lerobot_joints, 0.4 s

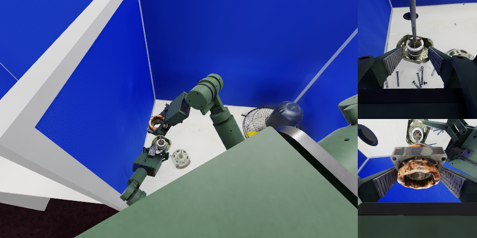R joints 116 -115 73 102 1 -103 -26, 501 -152 204, 37 43 -82, -76 65 0, 77. L joints -82 -117 148 -63 46 37 -33, 476 -138 44, 56 -53 -64, -68 -73 0, 56. Torso joints 270. Base. Head -30 55. Camera 106 -34 828, 50 -29 -82, -49 -87 1
{"right_j1.pos": 116.0, "right_j2.pos": -114.7, "right_j3.pos": 73.0, "right_j4.pos": 101.7, "right_j5.pos": 1.4, "right_j6.pos": -102.7, "right_j7.pos": -25.8, "right_grip.pos": 90, "left_j1.pos": -82.1, "left_j2.pos": -117.1, "left_j3.pos": 147.6, "left_j4.pos": -62.8, "left_j5.pos": 45.9, "left_j6.pos": 36.6, "left_j7.pos": -32.8, "left_grip.pos": 65, "t1.pos": 270.0, "forward.pos": 0.0, "left.pos": 0.0, "turn_left.pos": 0.0, "pan.pos": -29.9, "tilt.pos": 55.0}

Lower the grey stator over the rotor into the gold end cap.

{"right_j1.pos": 114.2, "right_j2.pos": -114.1, "right_j3.pos": 73.1, "right_j4.pos": 99.6, "right_j5.pos": 1.6, "right_j6.pos": -98.4, "right_j7.pos": -26.7, "right_grip.pos": 78, "left_j1.pos": -82.1, "left_j2.pos": -117.2, "left_j3.pos": 147.6, "left_j4.pos": -62.8, "left_j5.pos": 45.6, "left_j6.pos": 36.9, "left_j7.pos": -32.7, "left_grip.pos": 66, "t1.pos": 270.0, "forward.pos": 0.0, "left.pos": 0.0, "turn_left.pos": 0.0, "pan.pos": -29.8, "tilt.pos": 54.9}
